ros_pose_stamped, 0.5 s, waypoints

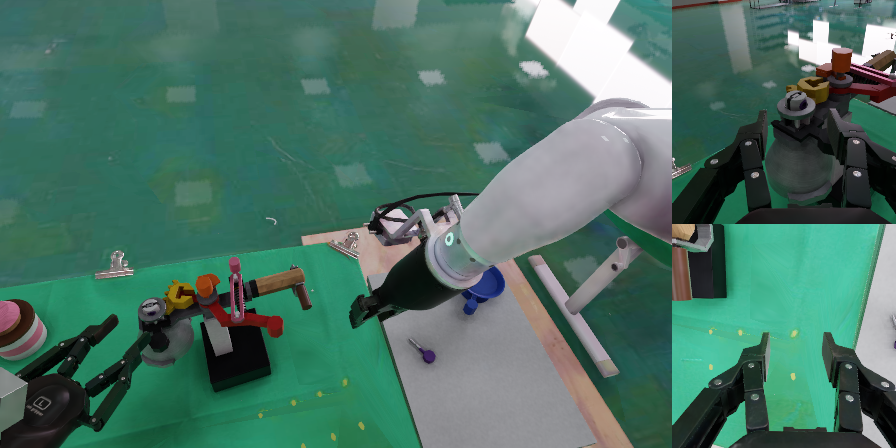R 506 -203 187, 25 22 -94, 15 -97 -19, 44. L 517 136 230, 80 -59 -14, -60 -80 -4, 49. Camera 220 -48 763, 63 -19 -75, -20 -98 7
right_pose: {position: {x: 0.5065, y: -0.2034, z: 0.1869}, orientation: {x: -0.984, y: -0.064, z: -0.132, w: 0.104}}
right_gripper: {position: 0.0436}
left_pose: {position: {x: 0.5172, y: 0.1355, z: 0.2301}, orientation: {x: 0.712, y: -0.248, z: 0.628, w: 0.192}}
left_gripper: {position: 0.0491}

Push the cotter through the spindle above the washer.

right_pose: {position: {x: 0.4874, y: -0.3518, z: 0.0631}, orientation: {x: -0.981, y: -0.091, z: -0.168, w: 0.021}}
right_gripper: {position: 0.0424}
left_pose: {position: {x: 0.5168, y: 0.1344, z: 0.2311}, orientation: {x: 0.711, y: -0.249, z: 0.628, w: 0.194}}
left_gripper: {position: 0.0504}
